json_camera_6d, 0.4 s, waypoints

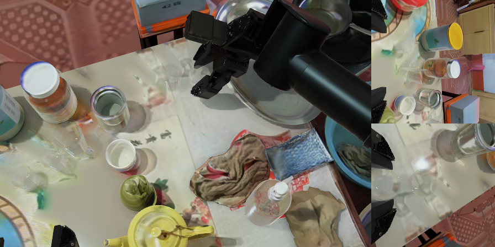R 23 -103 1029, -50 25 83, 8 -94 34, 48. L -255 173 756, -18 -52 83, 98 -20 9, 82. Camera 977, 0 -34 -94
{"right": {"position": [0.023, -0.103, 1.029], "rotation": [-0.863, -0.237, -0.445, 0.085, -0.938, 0.335], "gripper": 0.048}, "left": {"position": [-0.255, 0.173, 0.756], "rotation": [-0.119, -0.829, -0.546, 0.976, -0.199, 0.089], "gripper": 0.082}}

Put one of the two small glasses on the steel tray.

{"right": {"position": [0.023, -0.136, 0.939], "rotation": [-0.862, -0.236, -0.448, 0.083, -0.939, 0.334], "gripper": 0.034}, "left": {"position": [-0.255, 0.173, 0.756], "rotation": [-0.119, -0.829, -0.546, 0.976, -0.199, 0.089], "gripper": 0.082}}
